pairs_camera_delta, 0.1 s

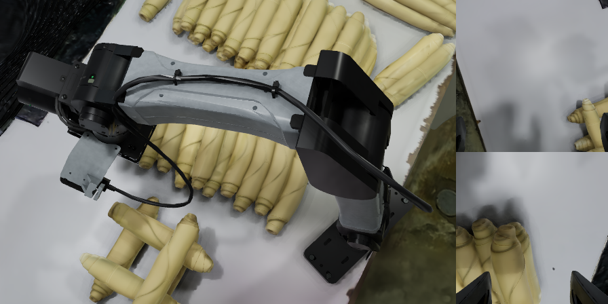R -174 -25 720, -20 16 97, -90 -42 -12, 59. L -343 166 472, -29 -5 95, 73 -66 19, 98. Camera 796, 0 -30 -95

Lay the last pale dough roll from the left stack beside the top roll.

R: position x=+11 y=-29 z=+9 rotation rx=-2.5 ry=-0.2 rz=-5.2 grip=+1 | L: position x=+0 y=+0 z=+0
